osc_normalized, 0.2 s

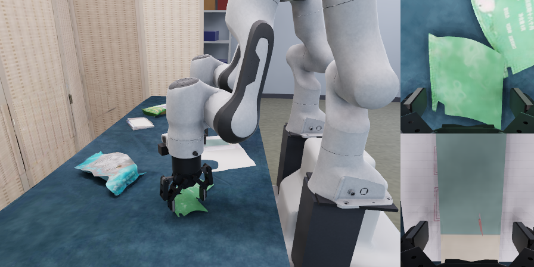R 446 -11 29, 1 0 -100, -35 94 0, 85. L 420 405 19, -1 0 -100, -78 -63 1, 85. Camera 296 1005 469, 14 -92 -38, -99 -15 0

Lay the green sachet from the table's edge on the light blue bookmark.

[0.000, 0.000, 0.000, 0.000, 0.000, 0.000, -0.99, 0.000, 0.002, -0.028, 0.000, 0.000, 0.000, -1.00]
